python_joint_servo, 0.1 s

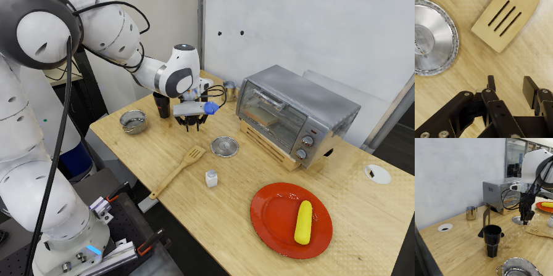R joints 7 9 3 -133 -3 143 -41, 517 92 83, 1 -3 -100, -80 60 -3, 38. Camera 107 -468 732, 46 53 -71, 75 -66 0
arm.servo_j([0.124, 0.157, 0.061, -2.315, -0.060, 2.491, -0.717])
arm.gripper.move(0.038)

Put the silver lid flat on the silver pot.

arm.servo_j([0.013, 0.287, 0.030, -2.142, -0.009, 2.446, -0.988])
